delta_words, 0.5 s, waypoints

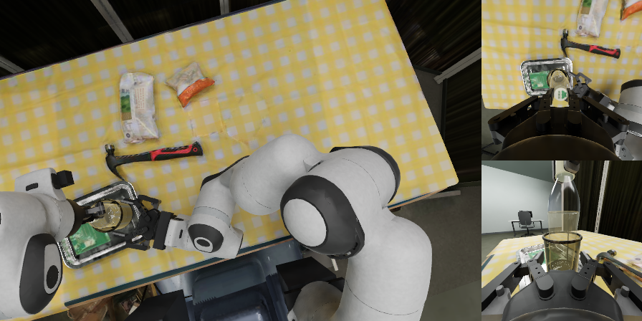R -324 913 -35, -97 9 21, 21 1 98, 76. L -339 756 -28, 0 100 -1, 95 0 31, 29. Camera 973, 0 99 13, 100 0 0

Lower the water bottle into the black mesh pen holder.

R right 0 open 9 L right 0 tipaway 0 open 31
